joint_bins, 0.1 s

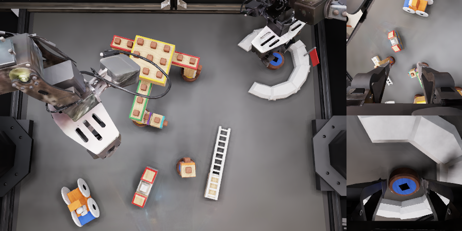R joints -54 21 18 -2 66 0, 268 -283 21, -20 -15 -97, 59 -81 0, 55. L joints 17 -5 9 -20 82 -29, 25 130 241, -32 -16 -94, 64 69 -33, 50. Camera 3 0 712, 14 0 -99, 0 -100 0

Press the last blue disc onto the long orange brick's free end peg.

128 128 128 128 128 128 255 128 128 128 128 128 128 231
